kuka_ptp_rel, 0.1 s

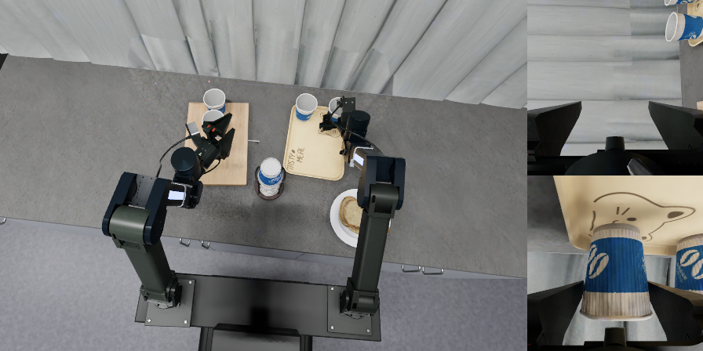R joints -1 149 92 26 -9 -5, 637 -243 69, 86 11 -50, -13 99 0, 71. L joints -8 112 39 76 24 -90, 462 116 255, 86 -51 0, -1 -1 -100, 82. Camera 56 6 1002, 33 1 -94, 6 -100 1

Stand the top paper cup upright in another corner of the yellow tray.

R: PTP_REL {A1 -0.06, A2 -0.16, A3 -0.10, A4 -0.01, A5 -0.06, A6 -0.03}
R: GRIP(69.5)
L: GRIP(83.8)
